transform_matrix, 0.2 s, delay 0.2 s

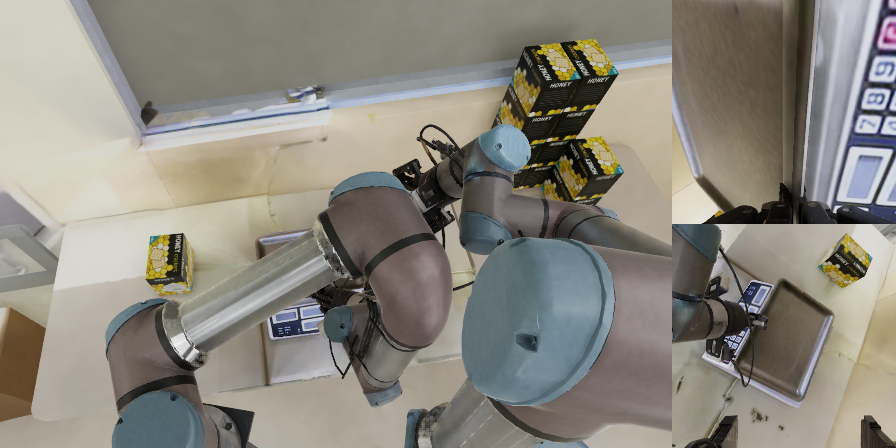R 491 -75 512, 20 40 -90, 69 59 42, 88. L 435 126 127, 40 68 -62, -71 -20 -68, 5. Camera -53 23 1322, 52 5 -85, 9 -100 0
right matrix: -0.695 0.691 0.200 0.491 0.702 0.591 0.397 -0.075 0.156 0.417 -0.896 0.512; gripper: 0.088
left matrix: 0.585 -0.707 0.399 0.435 -0.706 -0.201 0.679 0.126 -0.400 -0.679 -0.616 0.127; gripper: 0.005

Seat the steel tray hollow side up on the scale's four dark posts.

right gripper: 0.087
left matrix: 0.586 -0.706 0.398 0.435 -0.705 -0.202 0.680 0.127 -0.400 -0.679 -0.616 0.122; gripper: 0.000
